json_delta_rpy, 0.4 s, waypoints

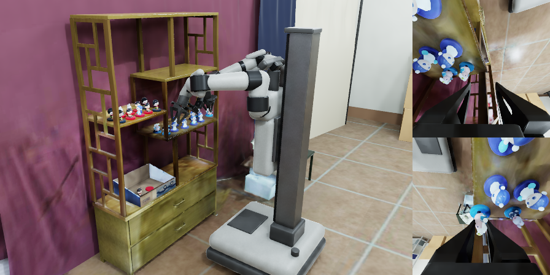R 449 -156 532, 2 -30 -95, 100 6 0, 22. L 437 164 552, 11 42 -90, -96 27 1, 50. Camera -720 1542 1115, 54 -77 -34, -82 -57 0

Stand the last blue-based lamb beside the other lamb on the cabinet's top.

{"right": {"position": {"x": -45.9, "y": 6.6, "z": -11.8}, "rotation": {"roll": -1.6, "pitch": 1.5, "yaw": 8.5}, "grip": 0.13}, "left": {"position": {"x": 42.4, "y": 5.4, "z": -8.9}, "rotation": {"roll": 3.2, "pitch": -1.5, "yaw": 6.5}, "grip": 0.58}}
